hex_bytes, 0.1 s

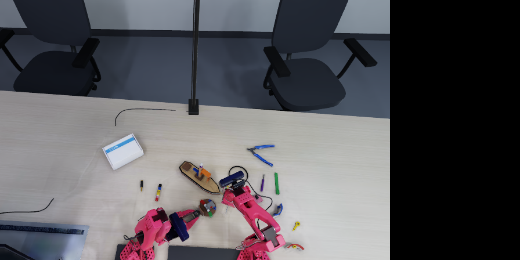R 136 835 261, -5 99 13, 94 9 -34, 5. L 20 860 225, 77 43 47, 52 0 -86, 19. Camera 878, 2 82 57, 100 -3 0

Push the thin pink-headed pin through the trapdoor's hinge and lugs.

7CE7EE7F08678269E7FFF800800800800800800FFF
